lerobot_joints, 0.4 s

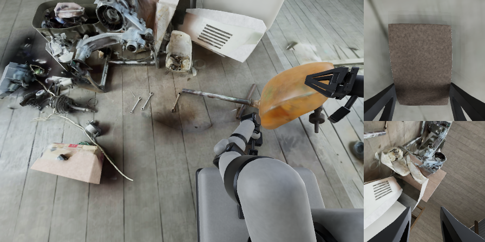R joints 45 107 68 -139 -20 -25 -2, 402 -90 484, 48 80 -37, -23 52 82, 34. L joints -14 -2 -43 -55 -110 -53 -49, 345 -41 19, -6 -1 -100, 15 99 -2, 59. Camera 81 295 909, 41 1 -91, -1 -100 -2
{"right_j1.pos": 45.2, "right_j2.pos": 106.5, "right_j3.pos": 67.9, "right_j4.pos": -139.2, "right_j5.pos": -20.1, "right_j6.pos": -24.7, "right_j7.pos": -1.5, "right_grip.pos": 37, "left_j1.pos": -14.2, "left_j2.pos": -2.5, "left_j3.pos": -42.7, "left_j4.pos": -54.7, "left_j5.pos": -110.0, "left_j6.pos": -53.4, "left_j7.pos": -48.8, "left_grip.pos": 66}

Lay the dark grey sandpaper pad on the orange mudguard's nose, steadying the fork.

{"right_j1.pos": 45.2, "right_j2.pos": 106.5, "right_j3.pos": 67.9, "right_j4.pos": -139.2, "right_j5.pos": -20.1, "right_j6.pos": -24.7, "right_j7.pos": -1.5, "right_grip.pos": 38, "left_j1.pos": -12.4, "left_j2.pos": 14.0, "left_j3.pos": -41.2, "left_j4.pos": -84.4, "left_j5.pos": -76.4, "left_j6.pos": -49.2, "left_j7.pos": -72.6, "left_grip.pos": 59}
